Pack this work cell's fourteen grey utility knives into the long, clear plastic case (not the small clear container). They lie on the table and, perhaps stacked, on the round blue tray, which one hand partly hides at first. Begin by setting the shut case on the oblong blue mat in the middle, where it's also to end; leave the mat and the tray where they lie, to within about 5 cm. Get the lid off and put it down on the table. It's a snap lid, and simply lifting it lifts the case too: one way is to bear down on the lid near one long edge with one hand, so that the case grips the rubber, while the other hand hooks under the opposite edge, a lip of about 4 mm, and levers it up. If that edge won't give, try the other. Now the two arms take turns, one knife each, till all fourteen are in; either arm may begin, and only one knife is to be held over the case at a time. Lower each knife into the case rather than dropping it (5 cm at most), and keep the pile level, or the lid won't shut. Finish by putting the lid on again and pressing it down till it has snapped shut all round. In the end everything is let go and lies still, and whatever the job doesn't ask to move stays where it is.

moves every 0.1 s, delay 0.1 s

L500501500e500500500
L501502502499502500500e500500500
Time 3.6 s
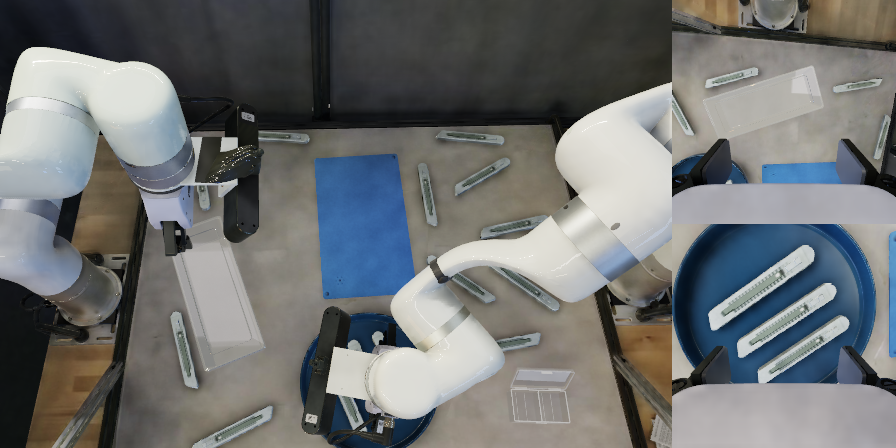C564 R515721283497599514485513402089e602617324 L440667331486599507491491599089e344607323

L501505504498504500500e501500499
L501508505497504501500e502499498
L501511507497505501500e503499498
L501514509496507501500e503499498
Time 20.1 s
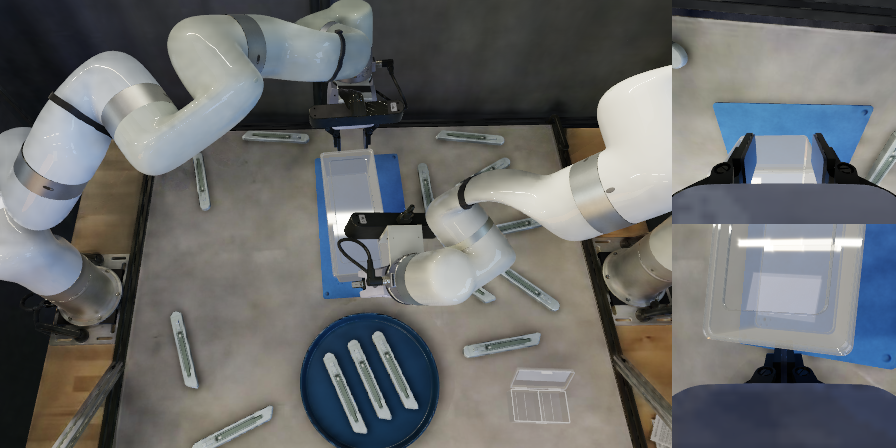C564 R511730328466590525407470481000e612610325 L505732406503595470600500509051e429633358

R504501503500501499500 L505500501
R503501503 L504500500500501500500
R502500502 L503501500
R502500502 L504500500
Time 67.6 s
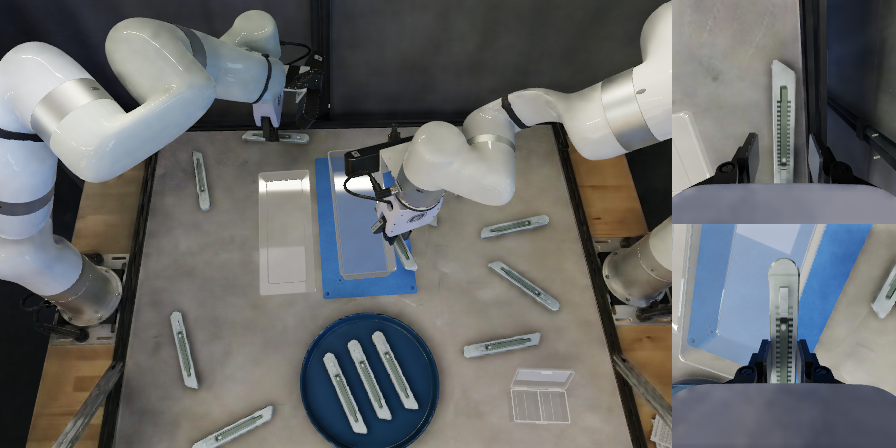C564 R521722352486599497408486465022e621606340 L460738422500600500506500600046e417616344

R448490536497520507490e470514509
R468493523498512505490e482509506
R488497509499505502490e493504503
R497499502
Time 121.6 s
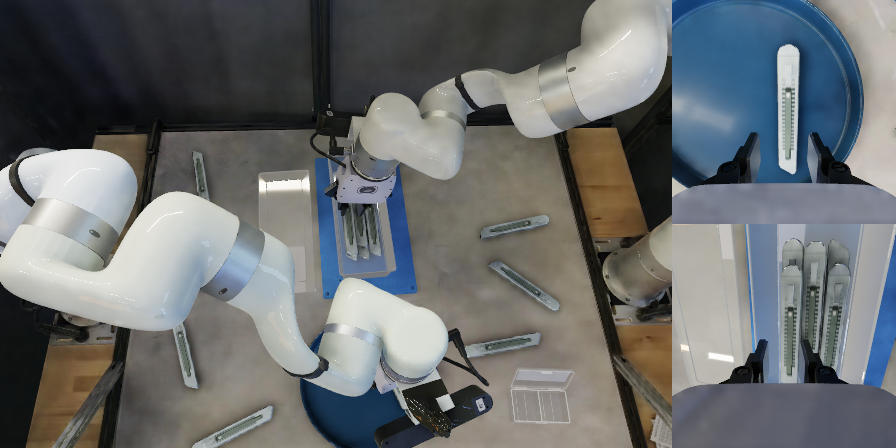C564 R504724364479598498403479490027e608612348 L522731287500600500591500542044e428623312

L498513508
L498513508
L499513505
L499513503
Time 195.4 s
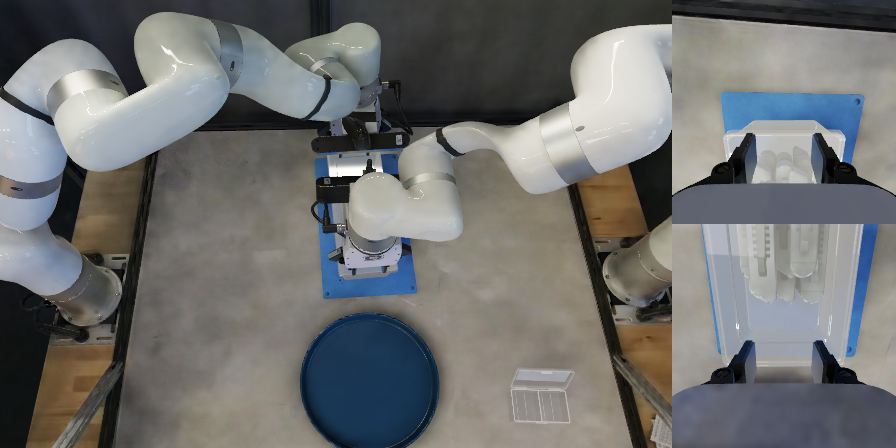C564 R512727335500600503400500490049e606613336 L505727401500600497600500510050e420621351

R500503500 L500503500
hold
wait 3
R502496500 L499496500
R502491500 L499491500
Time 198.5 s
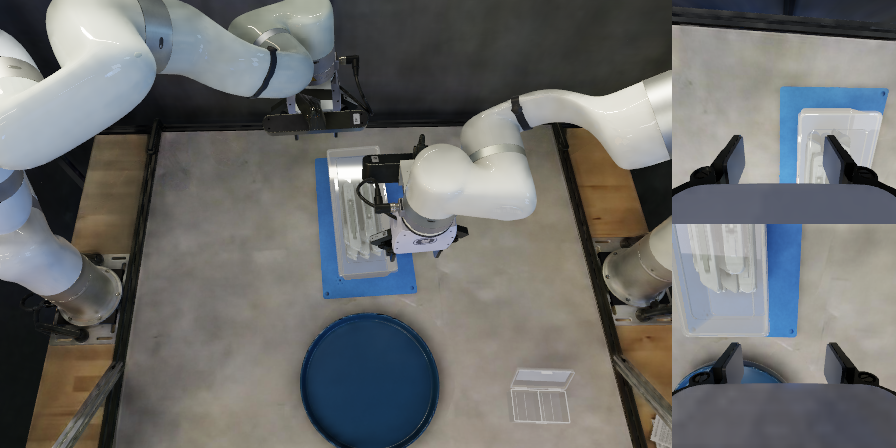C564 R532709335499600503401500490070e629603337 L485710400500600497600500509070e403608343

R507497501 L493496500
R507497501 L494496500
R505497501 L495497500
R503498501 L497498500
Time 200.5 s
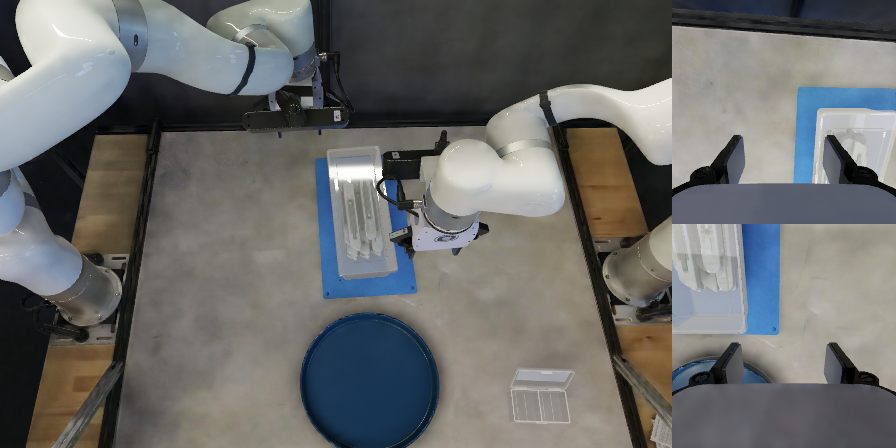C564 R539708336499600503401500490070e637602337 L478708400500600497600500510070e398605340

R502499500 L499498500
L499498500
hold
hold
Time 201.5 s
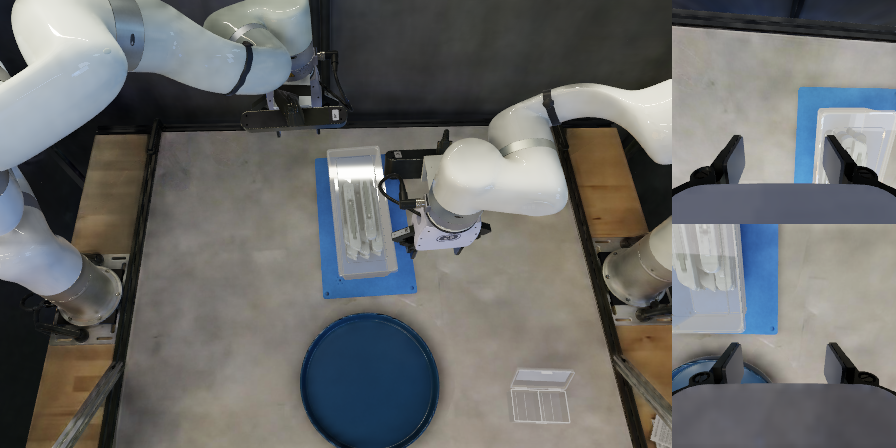C564 R540707336499600503401500490070e638602337 L477708400501600497600500510070e398605340

hold
hold
hold
hold
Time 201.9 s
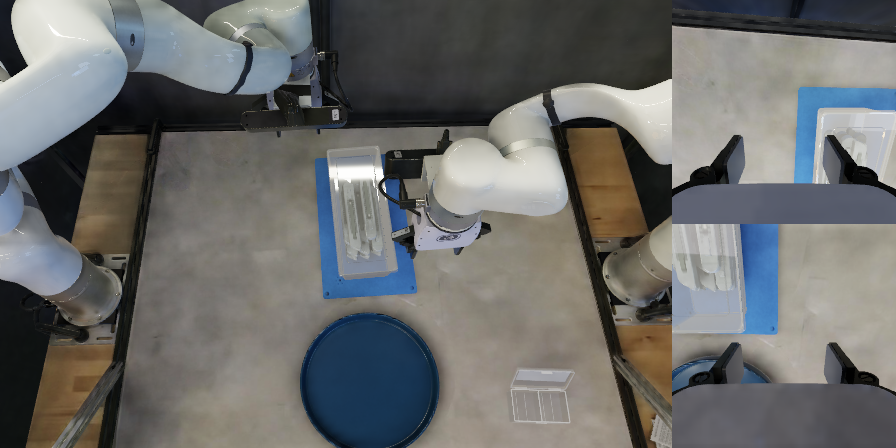C564 R540707336499600503401500490070e638602337 L477708400501600497600500510070e398605340

hold
hold
hold
hold
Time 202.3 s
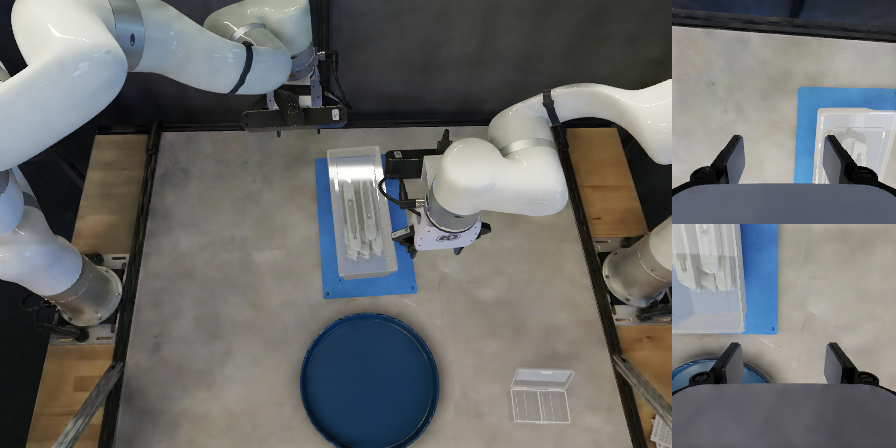C564 R540707336499600503401500490070e638602337 L477708400501600497600500510070e398605340

hold
hold
hold
hold
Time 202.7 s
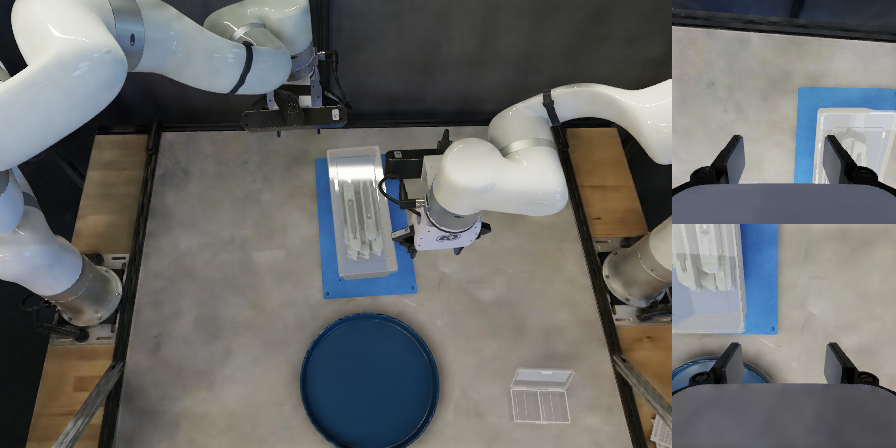C564 R540707336499600503401500490070e638602337 L477708400501600497600500510070e398605340

done
